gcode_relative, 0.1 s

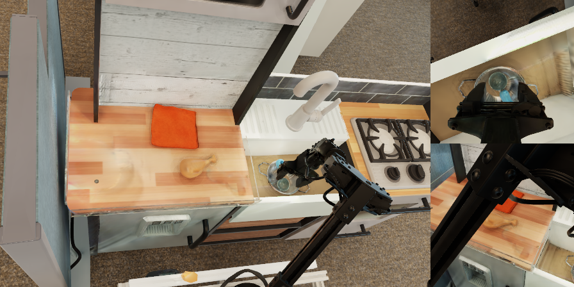R 308 -215 101, 1 8 -100, 30 95 8, 49. Camera -14 250 876, 44 -30 -84, -10 -95 29

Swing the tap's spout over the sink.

G91 G1 X5.8 Y7.8 Z24.9 A-2.8 B-4.3 C-2.5 S49.4
